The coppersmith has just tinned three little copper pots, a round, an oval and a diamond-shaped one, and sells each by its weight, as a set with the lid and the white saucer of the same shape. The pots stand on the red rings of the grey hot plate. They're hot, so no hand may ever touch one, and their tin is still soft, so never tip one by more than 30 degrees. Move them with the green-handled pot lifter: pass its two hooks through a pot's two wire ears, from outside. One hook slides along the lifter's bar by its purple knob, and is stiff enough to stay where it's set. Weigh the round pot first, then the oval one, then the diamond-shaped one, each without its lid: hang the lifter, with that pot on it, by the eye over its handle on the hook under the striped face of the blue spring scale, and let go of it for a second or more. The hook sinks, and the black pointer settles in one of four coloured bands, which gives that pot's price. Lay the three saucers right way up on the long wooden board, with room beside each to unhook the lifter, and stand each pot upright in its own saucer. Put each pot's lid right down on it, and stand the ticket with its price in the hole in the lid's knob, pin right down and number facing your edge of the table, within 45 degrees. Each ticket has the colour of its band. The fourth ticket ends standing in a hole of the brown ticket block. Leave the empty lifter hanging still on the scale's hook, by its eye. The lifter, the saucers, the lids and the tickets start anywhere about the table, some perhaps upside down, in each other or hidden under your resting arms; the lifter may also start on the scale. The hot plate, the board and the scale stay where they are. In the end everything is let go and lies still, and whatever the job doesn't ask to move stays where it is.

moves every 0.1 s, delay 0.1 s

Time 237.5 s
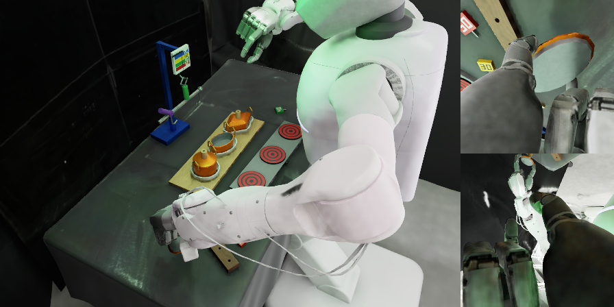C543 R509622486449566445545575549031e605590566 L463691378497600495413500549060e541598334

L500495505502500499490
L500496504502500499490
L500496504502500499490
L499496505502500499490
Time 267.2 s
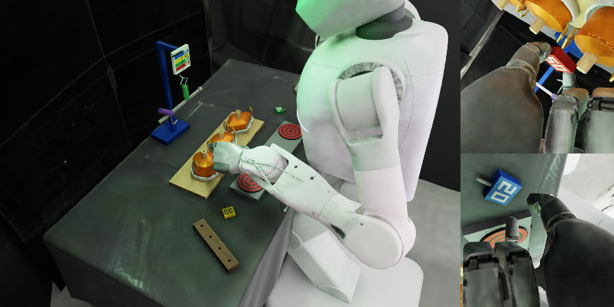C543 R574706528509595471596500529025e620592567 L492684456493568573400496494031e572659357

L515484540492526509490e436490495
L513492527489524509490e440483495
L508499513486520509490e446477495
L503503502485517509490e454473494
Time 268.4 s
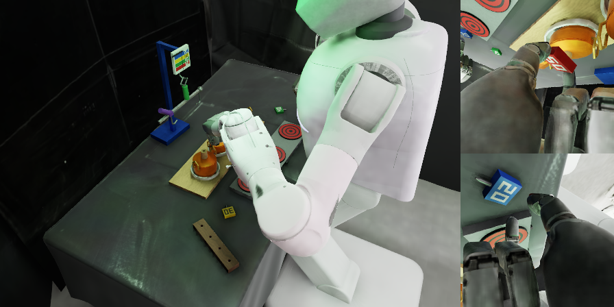C543 R574706528509595471596500529025e620592567 L494682465509594533419488557031e526637351

hold
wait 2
L500500501500501501490e499500501
L503500506499502501490e496501504
L507499512499504502490e492503509
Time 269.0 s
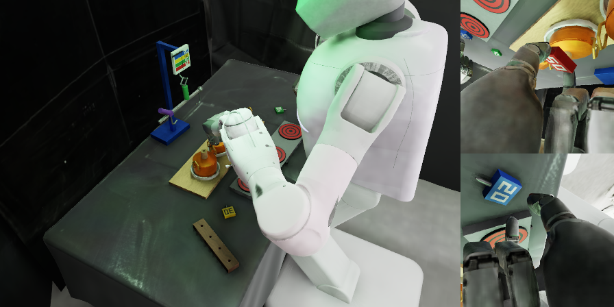C543 R574706528509595471596500529025e620592567 L494682465509594532419488558031e525637352

L509498518499507504490e489504513
L512498523498509505490e484503517
L515497526497511506490e480502521
L516496527496513509490e478499525
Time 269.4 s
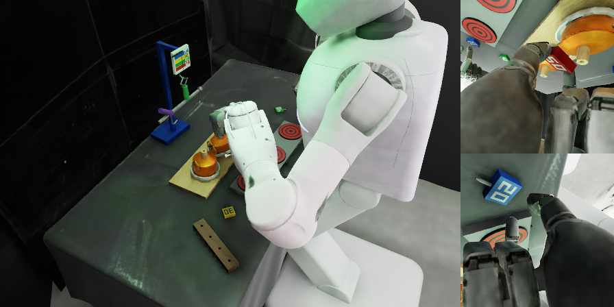C543 R574706528509595471596500529025e620592567 L499681473507596528427485567031e519638358

L517496528494514511490e474495528
L517498526493515513490e472490531
L514498523492516516490e472484532
L509498518490516519490e473477533
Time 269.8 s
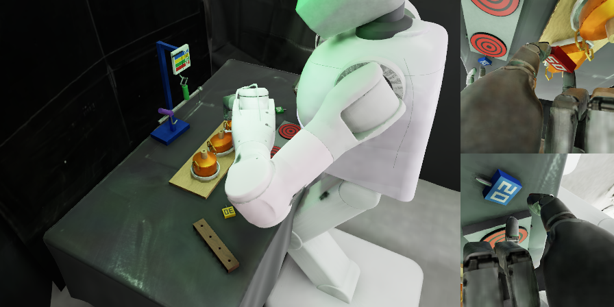C543 R574706528509595471596500529025e620592567 L507680484495598519446481582031e509634370

L504499513489516521490e474472533
L497500507488515523490e477467532
L489500502488513524490e481462530
L482498497487511525490e485460528
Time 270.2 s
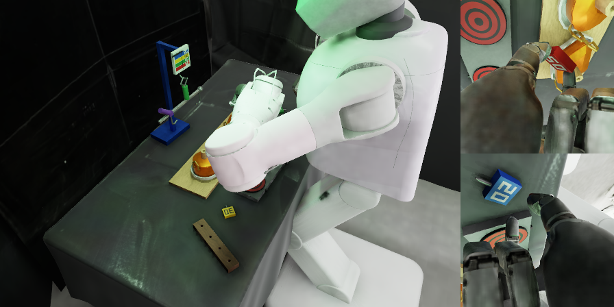C543 R574706528509595471596500529025e620592567 L508681489466594506473484595031e499622384

L475495494487510525490e489459525
L471493491488509524490e494460521
L469491488489507523490e497463517
L470489489491505520490e500467514
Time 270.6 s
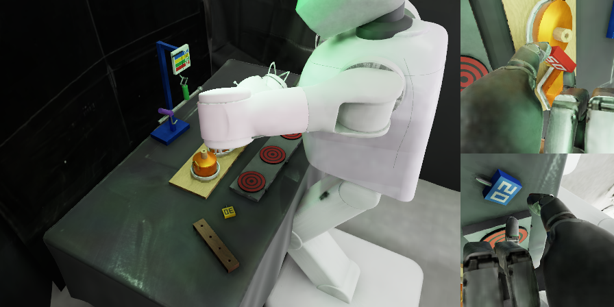C543 R574706528509595471596500529025e620592567 L498679486435576497490496599031e495605394

L473489490492503516490e501472511
L479491492494502512490e502480508
L488494496497502507490e501489504
L496497499499501503490e501496502
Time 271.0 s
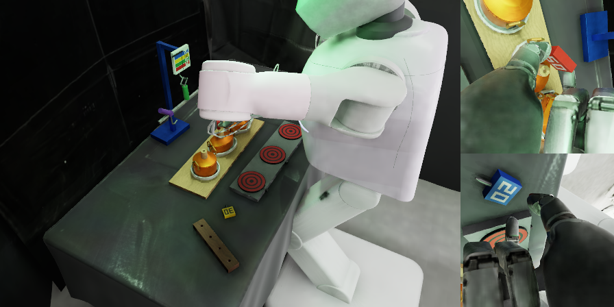C543 R574706528509595471596500529025e620592567 L488675482420559493495504600031e495595399

hold
hold
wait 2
L500501501
L501502503
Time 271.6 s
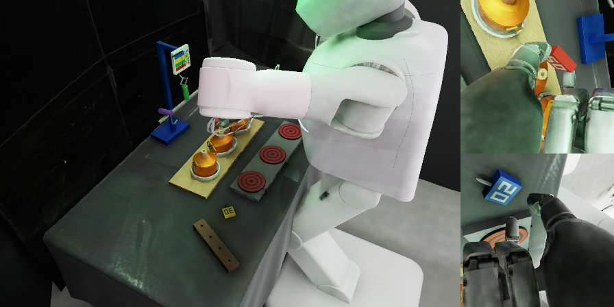C543 R574706528509595471596500529025e620592567 L487675482419558493495505600030e495594399

L501503503
L501503503
L501503503e501496508
L501502503e501495508
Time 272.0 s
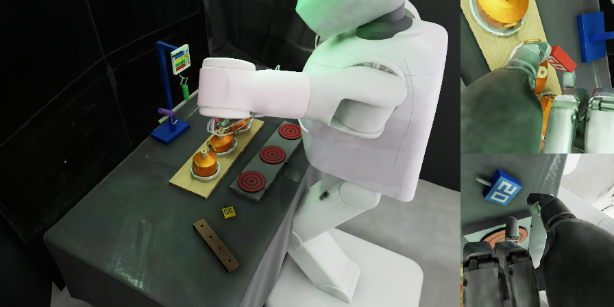C543 R574706528509595471596500529025e620592567 L488676483419558493495505600030e495595401

L501502504
L501503503
L501503503
L501503503
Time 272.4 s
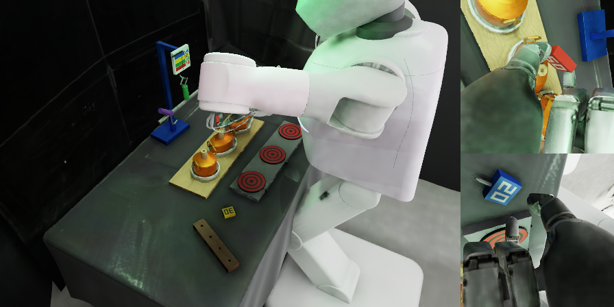C543 R574706528509595471596500529025e620592567 L488677484419558493495505600030e495594403

L502503503
L502502503
L501502502
L501502502
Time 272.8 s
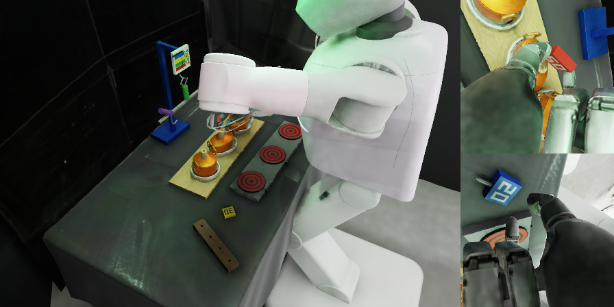C543 R574706528509595471596500529025e620592567 L489678485419558494495505600030e495595405

L501503503
L501503503
L501503503
L501503503
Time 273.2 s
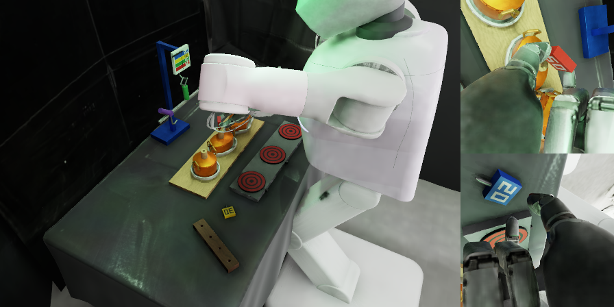C543 R574706528509595471596500529025e620592567 L489679486419558494495505600030e495596406

L501503503
L501502503
L501502503
L501503502
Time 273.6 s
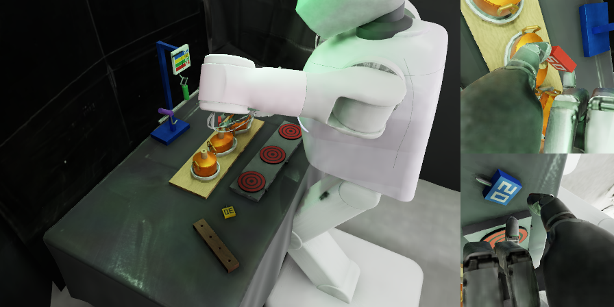C543 R574706528509595471596500529025e620592567 L489680488419558494495505600030e495597407

L501504502
L501504503
L501503503
L501502501
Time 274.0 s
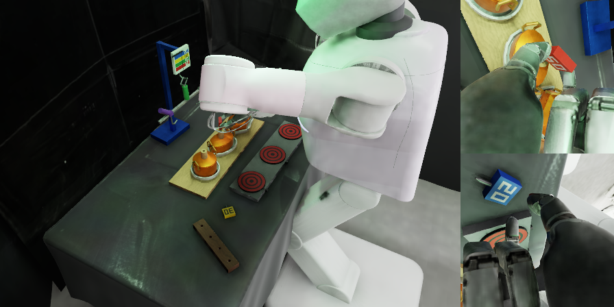C543 R574706528509595471596500529025e620592567 L490681489419558494495505600030e495598408

L500503500
L500504500
L500504501
L500504501
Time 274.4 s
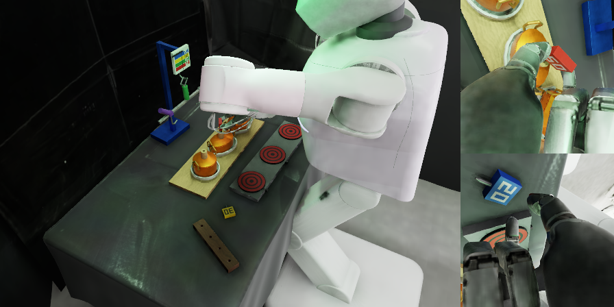C543 R574706528509595471596500529025e620592567 L490683489419558493495505600030e495599409

L501504501
L501504500
L500504500
L500505500
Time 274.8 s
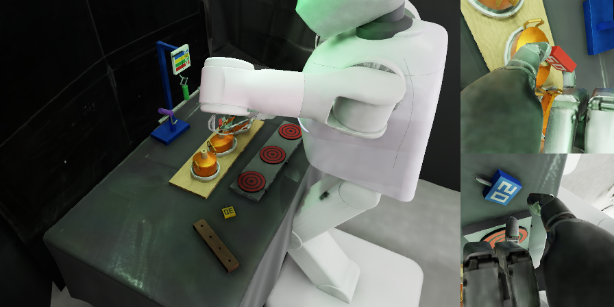C543 R574706528509595471596500529025e620592567 L490684489419558493495505600030e495600410

L500504500
L500504500
L500503500
L500503500
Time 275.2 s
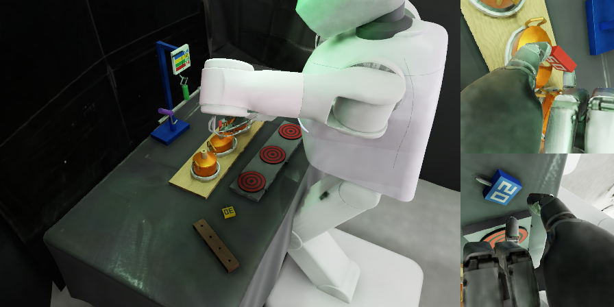C543 R574706528509595471596500529025e620592567 L490686489419558493495505600030e495601410

L500503500
L500502500
L500502501
L500502501
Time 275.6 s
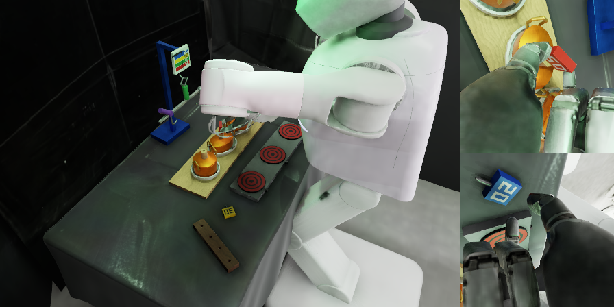C543 R574706528509595471596500529025e620592567 L490686489419558493495505600030e495601410

hold
L500500500
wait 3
L500500500500500500524
L500500500500500500524
L500500500500500500517
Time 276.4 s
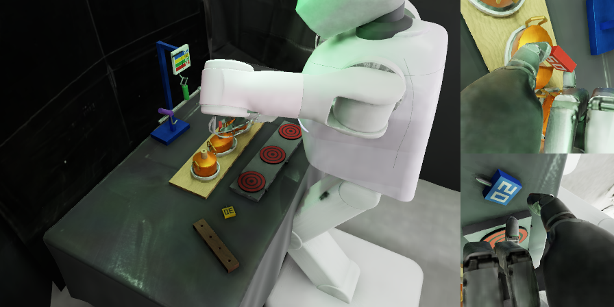C543 R574706528509595471596500529025e620592567 L490687489419558494495504600038e495602410

hold
hold
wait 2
L502496500
L505492500
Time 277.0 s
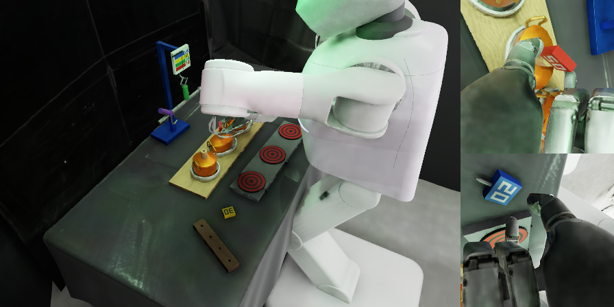C543 R574706528509595471596500529025e620592567 L490686489419558494495505600047e495601410

L505482501
L505475501
L503474500
L502475500
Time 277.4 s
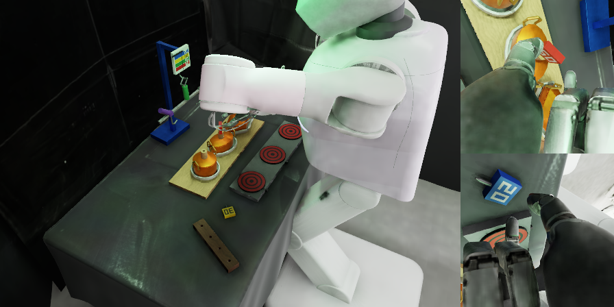C543 R574706528509595471596500529025e620592567 L492678489419558494495504600047e495597409

L501486500
L500497500
hold
hold
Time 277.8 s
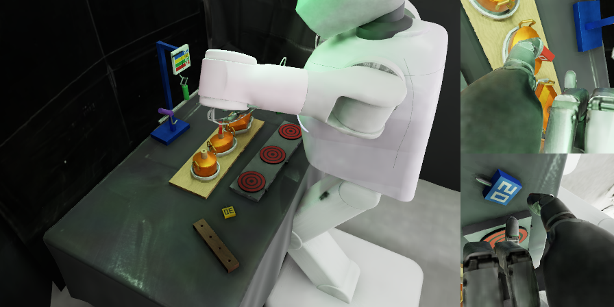C543 R574706528509595471596500529025e620592567 L493673489419558494495504600047e496595407

L504503500500500497500e500502498
L515509502501499488500e498508493
L531513505504498476500e498516487
L545513509506499467500e498523481
L554505513509500461500e499528477
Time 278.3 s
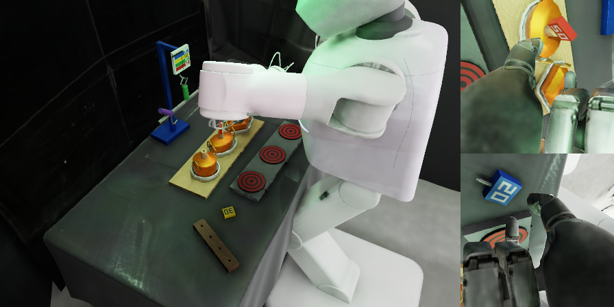C543 R574706528509595471596500529025e620592567 L502678491437577495495502600047e495599403

L558490516512501457500e501530472
L555474518516502455500e504531469
L545456517520503457500e508530466
L531443512523503461500e511528465
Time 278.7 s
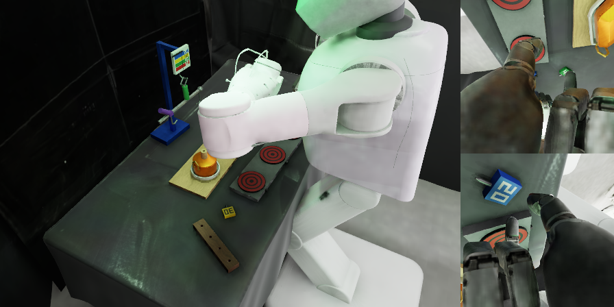C543 R574706528509595471596500529025e620592567 L526670497498599514495486599047e496612391

L516436506525502467500e513523466
L502434500526501473500e514519468
L493440494524500479500e514514471
L488450490520500485500e513510477
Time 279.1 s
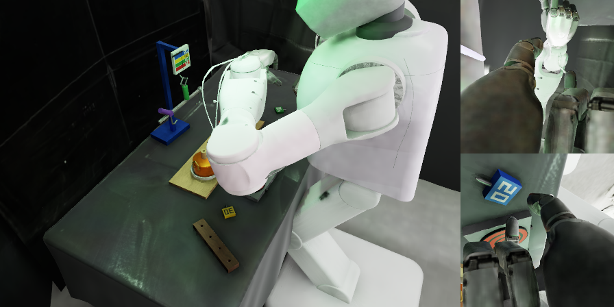C543 R574706528509595471596500529025e620592567 L532643499544577547484455588047e501621377

L489464490515500491500e510506483
L492479493509499496500e506503490
L497493497503499498500e503501496
hold
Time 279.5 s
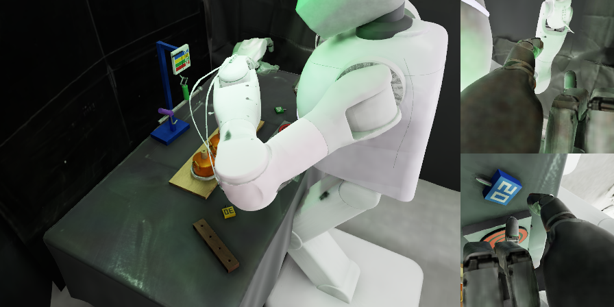C543 R574706528509595471596500529025e620592567 L528630496552561560477442578047e504624370

hold
hold
hold
R499501501500500500511
R499502502500500500511
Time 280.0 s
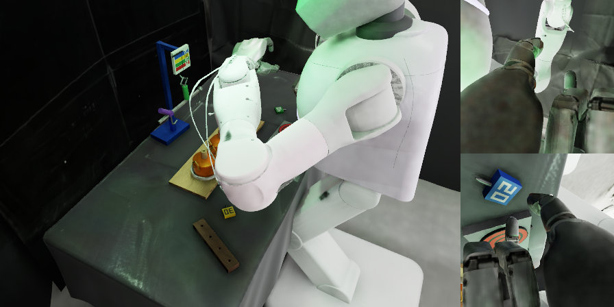C543 R573706528509595471596500529028e620592567 L528630495552560560477442578048e504624370

R499502502500501500505
R499502502
R499503502
R499503502
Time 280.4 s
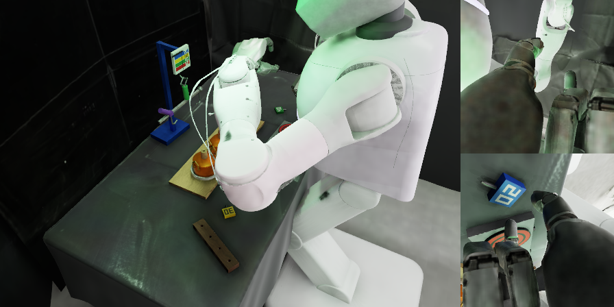C543 R573707529508595471596500528035e620592567 L528630495552560560477442578048e504624370

R499502501499501500500
R499501501499501500511
R499502501500501500511
R499502502500501500506
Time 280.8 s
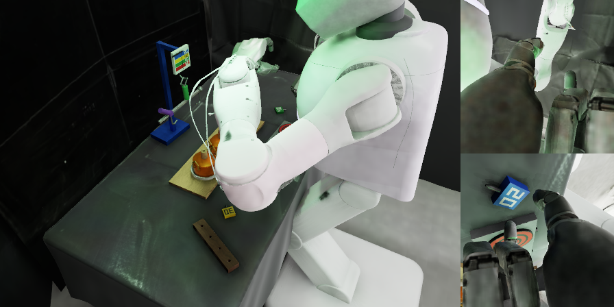C543 R573708530508595470596500527042e620594567 L528630495552560560477442578048e504624370

R499503502
R499503502
R499502502
R499502501500501500500
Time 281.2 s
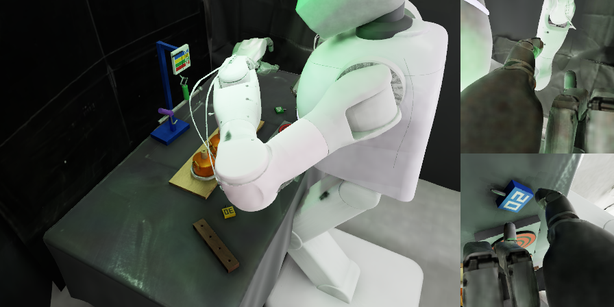C543 R572709531508595470596500526045e620595568 L528630495552560560477442578048e504624370

R500503500
R500503500
R500503500
R500503500
